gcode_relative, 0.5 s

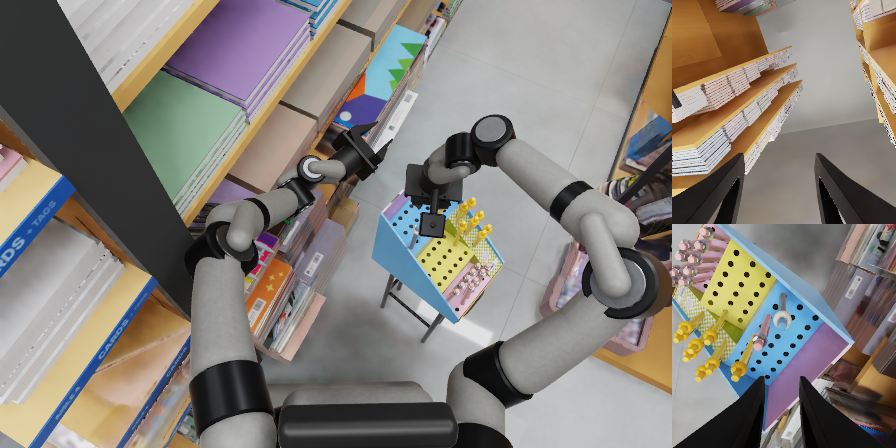R 431 -157 332, 0 0 -100, 15 99 0, 22. L 601 -78 325, 71 -70 -12, 69 64 33, 44. Camera -43 41 1259, 42 -2 -91, -2 -100 1

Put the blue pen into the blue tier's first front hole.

T1 G91 G1 X0.0 Y0.1 Z0.1 A-0.3 B-0.3 C-0.2 S22.2
T2 G91 G1 X0.0 Y0.0 Z0.0 A0.0 B0.0 C0.0 S44.9
